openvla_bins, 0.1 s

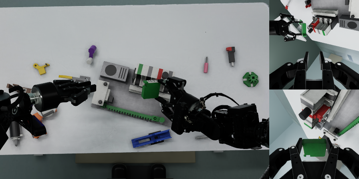R 81 1 1072, -59 -40 70, -12 90 41, 60. L -133 -9 969, 78 -20 59, -62 -38 69, 27. Camera 1243, 0 -21 -98

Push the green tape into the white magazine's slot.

113 126 123 138 128 112 53 127 128 128 128 128 128 82
